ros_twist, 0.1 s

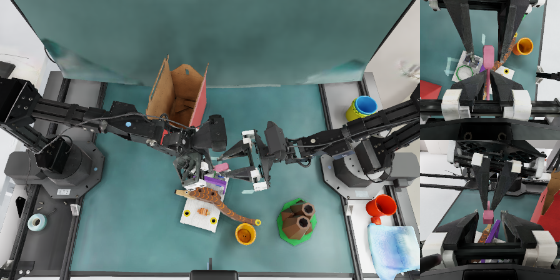R -65 -32 229, -15 97 -18, 99 16 1, 36. L -72 7 224, -9 -52 -85, -98 -9 15, 3. Camera -304 -1 906, 42 1 -91, 0 -100 -1

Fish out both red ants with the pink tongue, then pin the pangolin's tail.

right_twist: {linear: {x: 0.000, y: 0.000, z: 0.000}, angular: {x: 0.00, y: 0.00, z: 0.00}}
right_gripper: {position: 0.035}
left_twist: {linear: {x: 0.000, y: 0.000, z: 0.000}, angular: {x: 0.00, y: 0.00, z: 0.00}}
left_gripper: {position: 0.000}
